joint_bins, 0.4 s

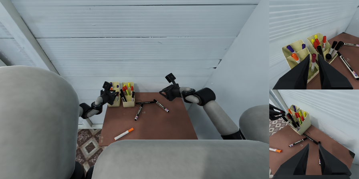R joints 12 39 -2 -139 19 53 -27, 507 -116 189, 59 55 -59, 66 -75 -5, 29. L joints -36 56 -74 -84 53 -29 0, 540 191 147, 80 -51 -32, -55 -83 -5, 23. Torso joints 703. Base. Camera 63 58 665, 70 0 -72, 0 -100 0

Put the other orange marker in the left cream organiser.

106 134 119 127 133 167 142 84 86 153 113 78 138 210 130 66 128 128 128 128
